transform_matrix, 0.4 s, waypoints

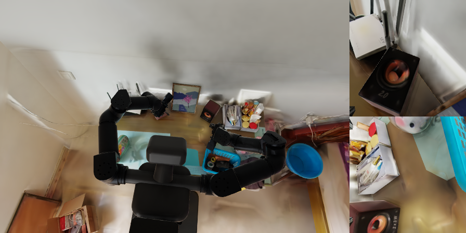R 430 -329 217, 50 -31 -81, 43 90 -8, 106. L 556 154 198, 50 35 -79, -37 -74 -56, 107. Camera -147 -42 1446, 46 3 -89, 10 -99 2
right matrix: -0.749 0.434 0.501 0.430 0.313 0.898 -0.310 -0.329 -0.585 -0.076 -0.808 0.217; gripper: 0.106
left matrix: 0.783 -0.371 0.499 0.556 -0.574 -0.741 0.348 0.154 0.241 -0.559 -0.794 0.198; gripper: 0.107

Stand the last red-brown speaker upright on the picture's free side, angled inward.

right matrix: -0.748 0.435 0.501 0.430 0.313 0.897 -0.312 -0.329 -0.585 -0.077 -0.808 0.217; gripper: 0.107
left matrix: 0.551 -0.660 0.511 0.552 -0.834 -0.403 0.378 0.157 -0.043 -0.634 -0.772 0.178; gripper: 0.106
